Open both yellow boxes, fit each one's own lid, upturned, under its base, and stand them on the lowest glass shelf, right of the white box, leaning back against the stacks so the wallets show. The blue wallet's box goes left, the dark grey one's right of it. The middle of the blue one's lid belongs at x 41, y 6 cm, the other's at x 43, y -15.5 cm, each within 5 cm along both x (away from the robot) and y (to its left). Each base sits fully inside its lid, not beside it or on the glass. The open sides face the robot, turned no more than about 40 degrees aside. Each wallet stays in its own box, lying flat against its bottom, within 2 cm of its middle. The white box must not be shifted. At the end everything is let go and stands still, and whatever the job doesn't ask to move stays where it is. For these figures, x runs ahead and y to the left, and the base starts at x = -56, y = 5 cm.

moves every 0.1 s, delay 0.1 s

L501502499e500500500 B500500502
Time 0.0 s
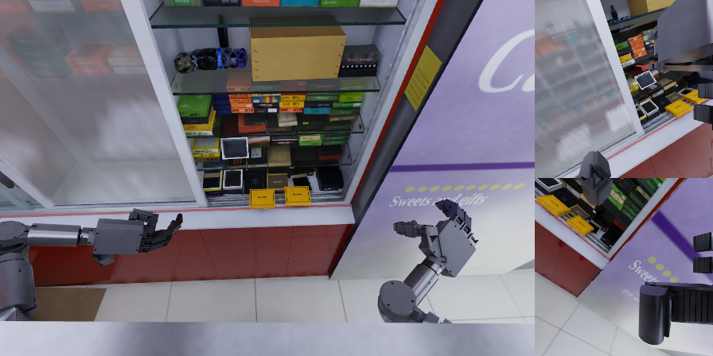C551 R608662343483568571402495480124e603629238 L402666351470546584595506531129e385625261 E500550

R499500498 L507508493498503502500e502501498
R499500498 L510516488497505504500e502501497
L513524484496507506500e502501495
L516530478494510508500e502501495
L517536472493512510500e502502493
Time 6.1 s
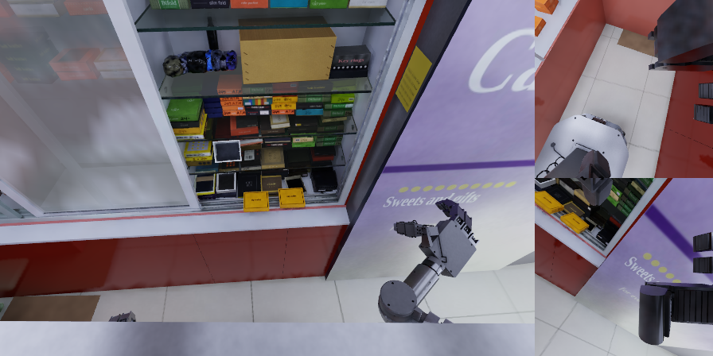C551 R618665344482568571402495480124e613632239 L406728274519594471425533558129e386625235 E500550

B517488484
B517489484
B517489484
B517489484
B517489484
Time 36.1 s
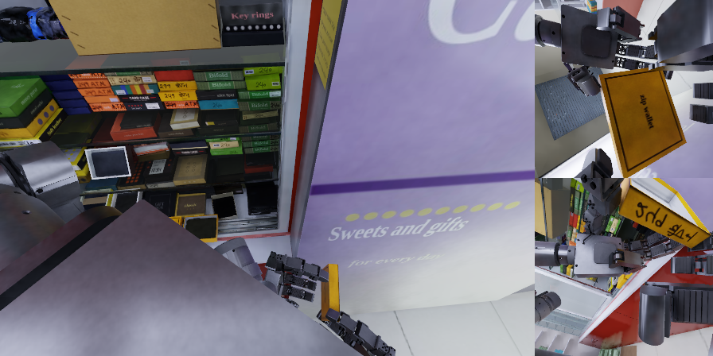C549 R535674286436485575522402499090e556628174 L525670305600495494505600494121e429625269 E534549

L481499499e483502500
L496501499
hold
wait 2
L501499499502504501500e499502504
L502494496508512503500e497504513
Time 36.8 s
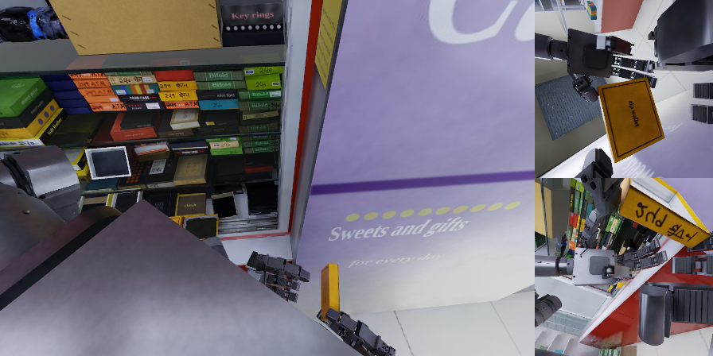C549 R535674286436485575522402499090e556628174 L520670304600496491503600495121e420627272 E534549

L503488494515521504500e494506524
L499486493522528507500e492507534
L492488495528532511500e492506543
L484491501532535514500e491504550
L476493509535535516500e490500555
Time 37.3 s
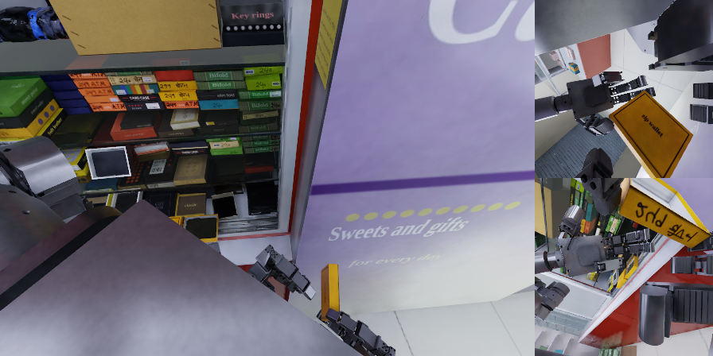C549 R535674286436485575522402499090e556628174 L517663301578528445495592539121e417628289 E534549

L469495517536532517500e489496557
L466495526535528517500e491491554
L465496528532523517500e491488549
L469495528527518515500e493488540
L476495525521512511500e494489530
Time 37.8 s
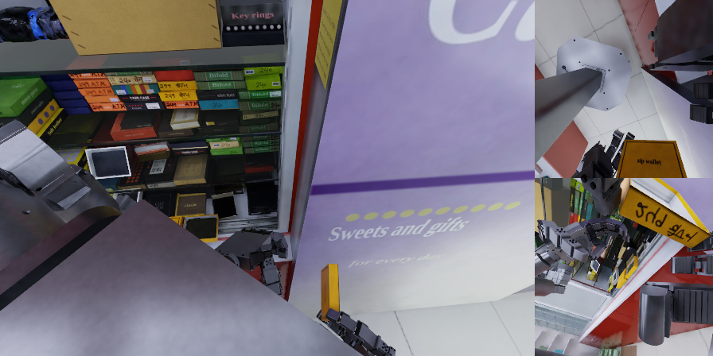C549 R535674286436485575522402499090e556628174 L501661311534579448502554584121e412625313 E534549

L486497516512506506500e497493517
L495499506504502502500e499498506
L499500502
hold
hold
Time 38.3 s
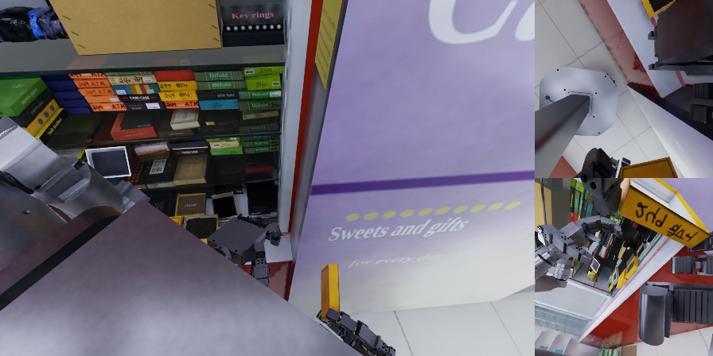C549 R535674286436485575522402499090e556628175 L495660317523588459505541591121e411622320 E534549

hold
R499501502502497497500e501501501
R497503508506490489500e505503505
R493506515510481478500e509505510
R489509520513472469500e512506515
R487511521515466462500e515506518
R487515519517462457500e517506519
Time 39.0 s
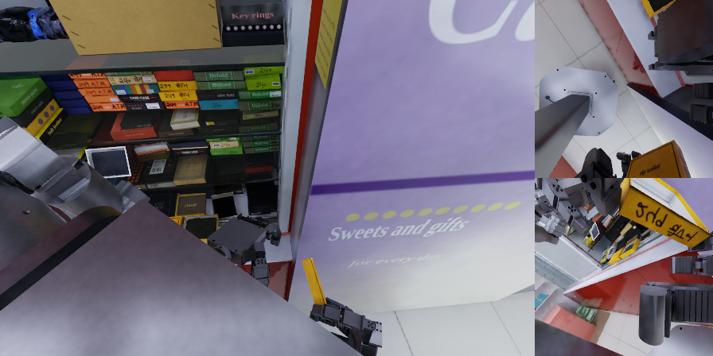C549 R530678294409511541480404480090e561630179 L495660317523588459505541591121e411622320 E534549

R487519516517459454500e518505519
R490522512516459454500e518504520
R493521508515462457500e516503518
R496520506513468463500e514502516
R498517503509475471500e510501512
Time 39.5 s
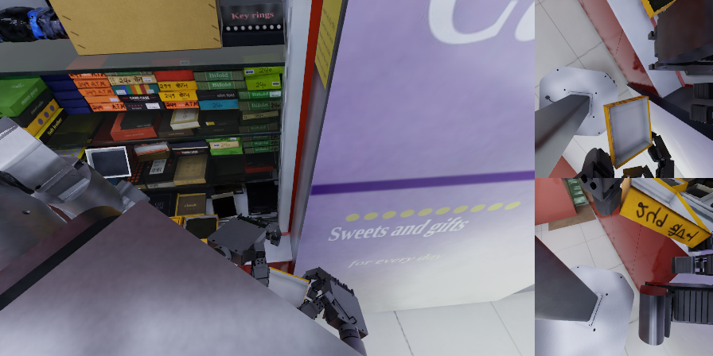C549 R525689299436577492451451428090e569631188 L495660317523588459505541591121e411622320 E534549

R500511501505485483500e506501507
R500504501502495495500e503501503
hold
hold
hold
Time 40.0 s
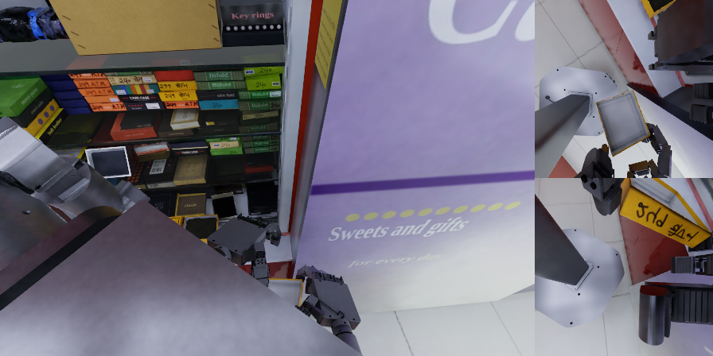C549 R525691300450586488454462420090e571631191 L495660317523588459505541591121e411623320 E534549

hold
L501503499e501501499
L504510497e503503494
L508520495500498500500e506506489
L510528493500497500500e509508484
L511533490501498500500e509508481
L511536487501498500500e509508478
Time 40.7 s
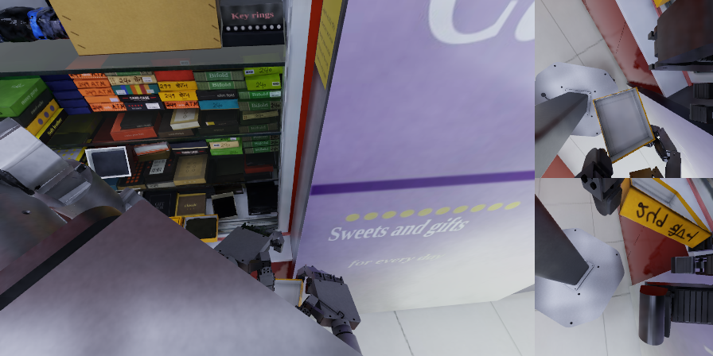C549 R525691300450586488454462420090e571631191 L499671315525589461502540592121e414625314 E534549

L509537484e510508477
L507537483e509506478
L505534483e509505479
L503528484e508504481
L502521487e506503485
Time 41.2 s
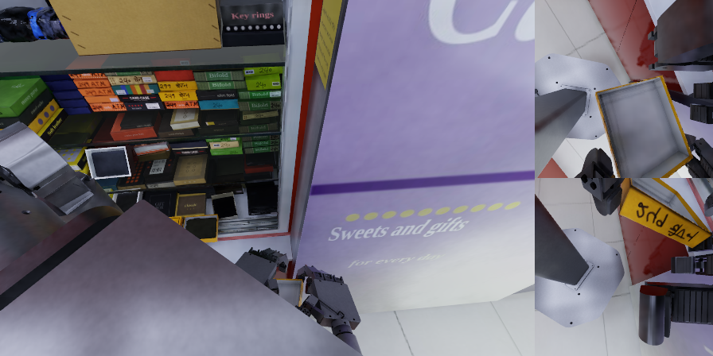C549 R525691300450586488454462420090e571631191 L503690306525589461501540592121e418628304 E534549

L501513492499500501500e504502491
L500505497e501501497
hold
hold
hold
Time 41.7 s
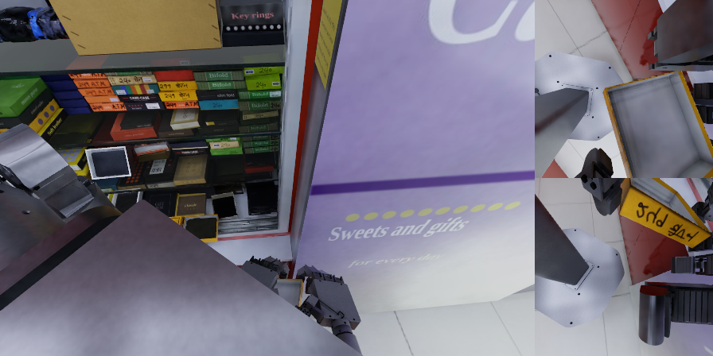C549 R525691300450586488454462420090e571631191 L503693304525588460501541591121e419628301 E534549

hold
L500501500500500500492
L500500500500500500492
L500500500500500500484
L500501500500500500492
L500501499500500500496
L500500500500500500486
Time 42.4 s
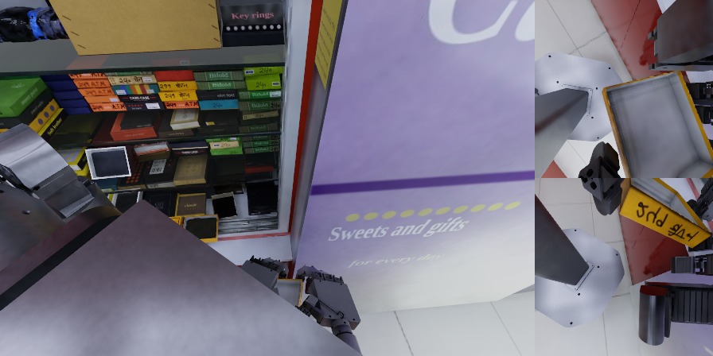C549 R525691300450586488454462420090e571631191 L503693305525589461501540592097e419628301 E534549

hold
L500501500500500500505
R500500500500500500505 L500501500500500500506
R500500500500500500505 L500501500500500500506
L500500500500500500506
L500500499500500500506
L500501500500500500506
L500501500500500500506
L500500500500500500506
R500501500500500500540 L500500500500500500506
R500501500500500500539 L500501500500500500506
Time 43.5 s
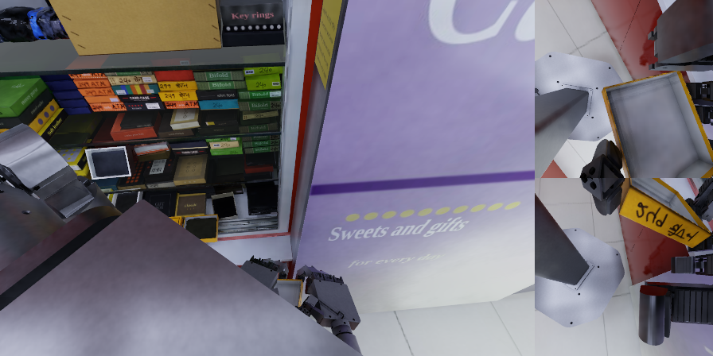C549 R525691300450586488454462419109e571631191 L503693304525589461501540591095e420628301 E534549

R500500500500500500513 L500501500500500500506
L500500500500500500506
L500500500500500500506
L500501500500500500506
L500501500500500500506
L500501500500500500506
L500500500500500500506
L500500500500500500506
R503497502e502501500 L500501500500500500506
R511488505501501500500e508502500 L500501500500500500506
R516478506e516503500 L500501500500500500506
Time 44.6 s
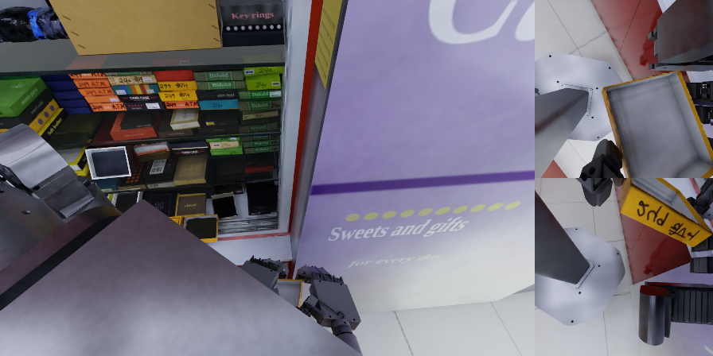C549 R527689300451586488454463419121e573632191 L503693304525589461501540591095e420628301 E534549

R516472504e520503501 L500500500500500500506
R512474501e519502501 L500500500500500500506
R506483500499499501500e512501501 L500501500500500500506
R502493500e504501501 L500501500500500500506
L500500500500500500506
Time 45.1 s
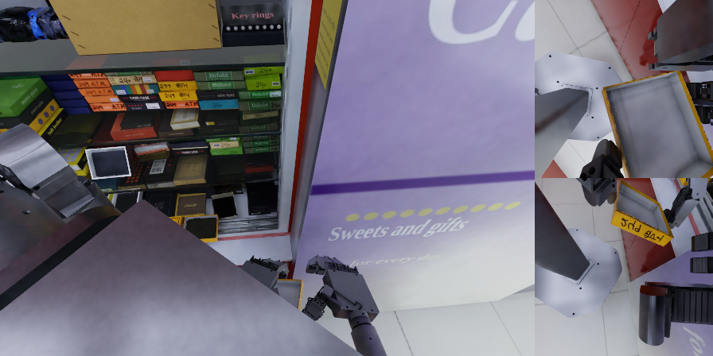C549 R532679301450586488455462419121e580632192 L503693304525589461501540591095e419628301 E534549

L500500500500500500506
L500501500500500500506
L500501500500500500506
L493507521504497502506e498500503
L472520571514491508506e495499510
L444527620524484514506e492498516
L423520640528481518506e491497519
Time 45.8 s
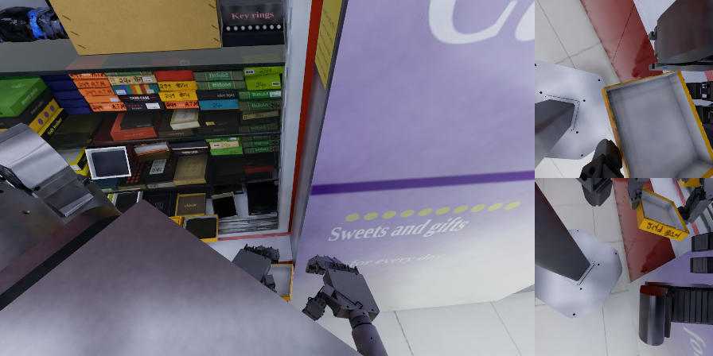C549 R532679301450586487455462419121e580632192 L491700332518597481485522596095e418628304 E534549

L420506623524484517506e491497519
L443498578515490511506e494498513
L476498530506496505506e498499505
L496500505501499501506
L500501500500500500506
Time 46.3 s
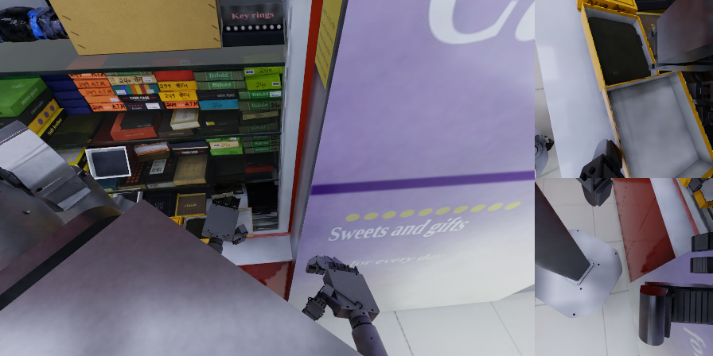C549 R532679301450586487455462419121e580632192 L467701368501600507468494594094e415626310 E534549

L500501500500500500506
L500500500500500500506
L501503501499500500506
L501506501497500500506
L500507501497500499507
L500506502497500499506
L500505502497500500506
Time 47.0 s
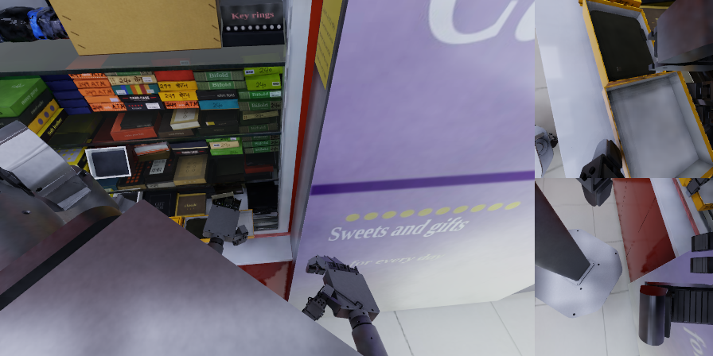C549 R532679301450586487455462419121e580632192 L467704368502600503468498595094e415626311 E534549

L501505501498499500506
L501504501498500500506
L500504501498500500506
L500504501498500500506
L500503501498500500506
